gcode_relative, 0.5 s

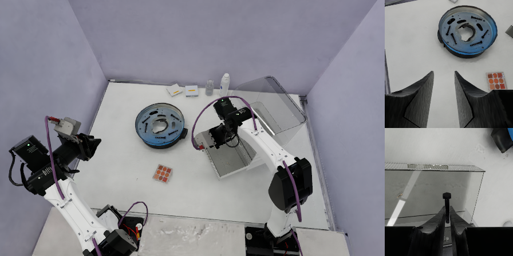R 346 -65 144, 3 42 -91, 80 53 27, 5. L 240 369 287, 91 -29 -30, -30 -95 2, 28. Camera -83 4 943, 52 4 -86, 8 -100 1

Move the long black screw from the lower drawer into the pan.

T1 G91 G1 X20.1 Y138.7 Z4.2 A15.2 B13.4 C-24.7 S0.0
T2 G91 G1 X0.0 Y0.0 Z0.0 A0.0 B0.0 C0.0 S29.4
